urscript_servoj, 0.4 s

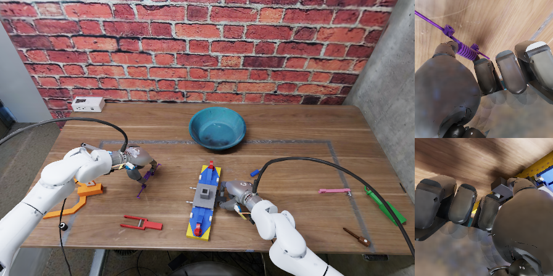R joints -53 -40 -40 -121 -42 -35 17, 490 -35 32, 9 47 -88, -99 16 -2, 19, tips -18 -142 245, -16 -170 246, -3 -137 150, 18 -140 143, 34 -151 127. L joints 36 59 28 -97 41 -19 -21, 560 246 75, 0 1 -100, 95 -31 -1, 29, tips -45 147 237, -45 185 237, -19 146 142, 0 150 131, 19 159 122. Camera 41 8 890, 66 1 -75, 2 -100 0
servoj([-0.9188, -0.7049, -0.6991, -2.1098, -0.7408, -0.6194, 0.3032]) # right
rq_move(203) # right
set_thumb([-0.018, -0.142, 0.245]) # right
set_index([-0.016, -0.170, 0.246]) # right
set_middle([-0.003, -0.137, 0.150]) # right
set_ring([0.018, -0.140, 0.143]) # right
set_little([0.034, -0.151, 0.127]) # right
servoj([0.6231, 1.0264, 0.4883, -1.6865, 0.7092, -0.3345, -0.3595]) # left
rq_move(176) # left
set_thumb([-0.045, 0.147, 0.237]) # left
set_index([-0.045, 0.185, 0.237]) # left
set_middle([-0.019, 0.146, 0.142]) # left
set_ring([0.000, 0.150, 0.131]) # left
set_little([0.019, 0.159, 0.122]) # left

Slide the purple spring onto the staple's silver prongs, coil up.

rq_move(255) # right
set_thumb([-0.017, -0.141, 0.245]) # right
set_index([-0.016, -0.169, 0.246]) # right
servoj([0.7284, 0.8508, 0.5597, -2.0187, 0.8798, 0.1225, -0.5808]) # left
rq_move(255) # left
